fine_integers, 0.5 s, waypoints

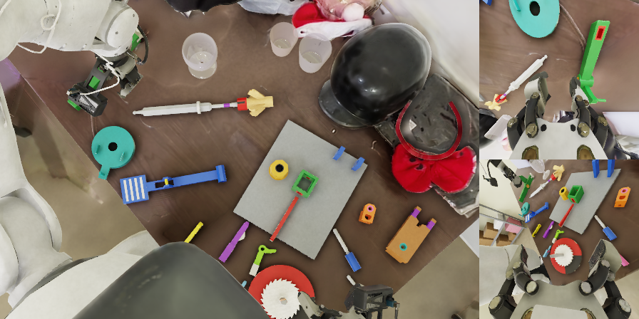R 278 -155 159, 31 81 -50, 63 -57 -53, 120. L 300 439 96, -18 -6 -98, -15 99 -3, 39. Camera 203 -3 1264, 13 12 -98, 69 -72 0
27834,-15542,15925,-21066,-5907,-7567,12020,29975,43942,9551,2162,-29442,661,3907

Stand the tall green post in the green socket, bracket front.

27847,-15539,15918,-21054,-5907,-7570,12020,29931,51469,9621,1047,-29182,70,4010
